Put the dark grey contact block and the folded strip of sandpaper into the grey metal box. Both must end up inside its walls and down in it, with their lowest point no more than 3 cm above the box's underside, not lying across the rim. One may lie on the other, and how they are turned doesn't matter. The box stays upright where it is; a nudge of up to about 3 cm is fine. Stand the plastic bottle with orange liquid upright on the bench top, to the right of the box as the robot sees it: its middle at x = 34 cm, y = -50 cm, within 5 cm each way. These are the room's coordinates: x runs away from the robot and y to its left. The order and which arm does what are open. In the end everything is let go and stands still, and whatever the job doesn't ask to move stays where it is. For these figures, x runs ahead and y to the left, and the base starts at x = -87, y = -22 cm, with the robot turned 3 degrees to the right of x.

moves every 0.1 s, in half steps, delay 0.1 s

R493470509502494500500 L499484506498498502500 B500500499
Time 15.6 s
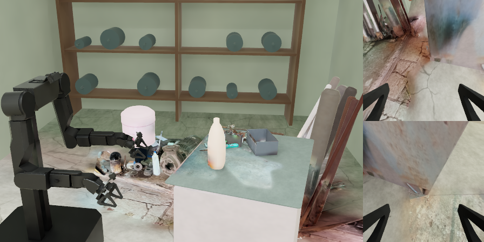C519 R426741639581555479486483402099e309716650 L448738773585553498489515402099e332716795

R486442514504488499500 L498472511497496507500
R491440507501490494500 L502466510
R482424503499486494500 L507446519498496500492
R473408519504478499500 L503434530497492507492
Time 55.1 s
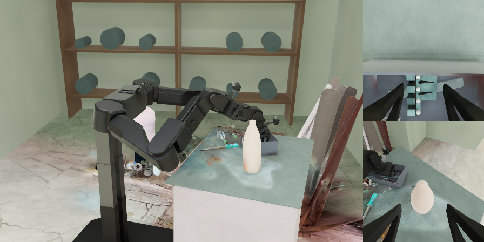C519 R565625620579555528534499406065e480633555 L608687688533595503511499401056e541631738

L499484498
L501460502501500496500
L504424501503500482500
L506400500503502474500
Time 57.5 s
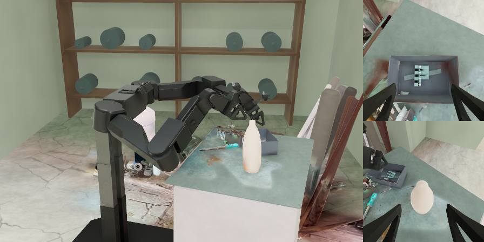C519 R565625620579555528534499406065e480633555 L601656686559580506511500401079e539616744

hold
hold
hold
hold
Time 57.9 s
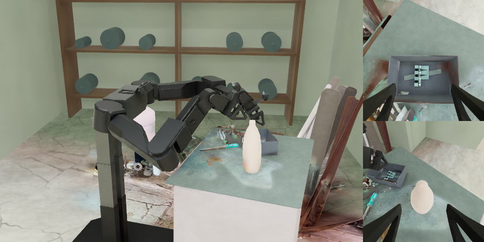C519 R565625620579555528534499406065e480633555 L601656686559580506511500401079e539616744

done
